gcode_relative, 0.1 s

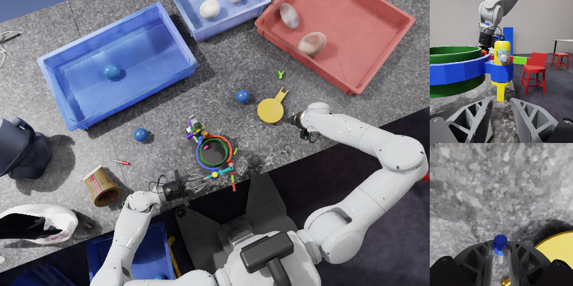R 413 -428 61, 28 -8 -96, 40 91 4, 13. L 326 65 125, -7 -99 -14, -100 7 -2, 20. Camera 191 77 1257, 22 -10 -97, -41 -91 0

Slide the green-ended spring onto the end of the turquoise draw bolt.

T1 G91 G1 X-0.8 Y9.5 Z6.1 A1.3 B1.2 C-1.0 S0.0
T2 G91 G1 X0.0 Y0.0 Z0.0 A0.0 B0.0 C0.0 S20.8
